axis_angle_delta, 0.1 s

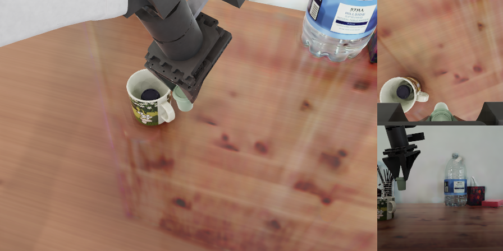R 352 -190 150, 40 -15 -90, -36 -93 -1, 33. Camera -40 -319 621, 57 17 -80, 29 -96 0

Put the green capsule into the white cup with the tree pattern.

position: 3.2 6.1 0.4; rotation: -0.12 -0.17 0.98 6.4; gripper: 2.2
